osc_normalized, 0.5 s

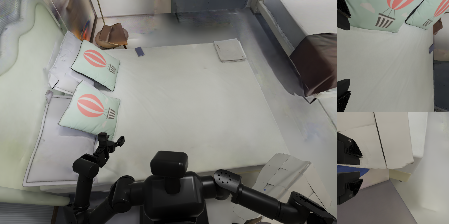R -174 -768 331, 56 -6 -82, -80 -27 -53, 13. L 408 358 279, 81 -15 -57, -16 -99 3, 82. Camera -92 15 1394, 51 -3 -86, -8 -100 -2

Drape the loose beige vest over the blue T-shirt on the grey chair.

[-0.004, 0.001, -0.002, -0.003, 0.004, -0.003, -0.22, 0.000, 0.000, 0.000, 0.000, 0.000, 0.000, -1.00]
